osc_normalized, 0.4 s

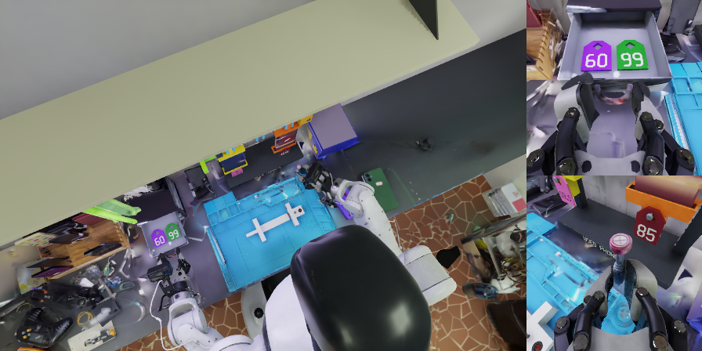R 436 -165 96, 78 55 -29, 58 -81 0, 13. L 343 365 137, 94 -2 -33, -2 -100 0, 41. Camera 190 89 1228, 24 -11 -96, -41 -91 0

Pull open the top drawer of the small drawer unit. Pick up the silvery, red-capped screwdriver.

[-0.085, 0.025, 0.022, -0.003, -0.001, 0.072, 1.00, -0.002, 0.002, -0.001, 0.000, 0.000, 0.000, -0.03]
